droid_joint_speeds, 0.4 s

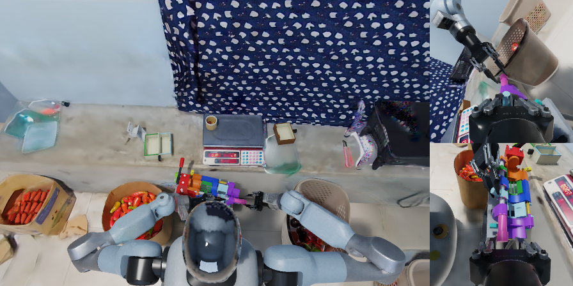R joints -23 9 -35 123 29 -18 -28, 350 -151 64, 26 57 -78, 96 -16 21, 41. L joints 46 -36 18 -115 24 -20 21, 335 -36 88, 22 -90 -37, -51 21 -83, 18. Camera -88 -12 1334, 52 2 -85, 4 -100 0

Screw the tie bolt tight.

[-0.33, -0.17, -0.23, 0.29, -0.51, 0.16, 1.01, 0.60, 0.00, 0.00, 0.00, 0.00, 0.00, 0.00, 0.00, 0.83]
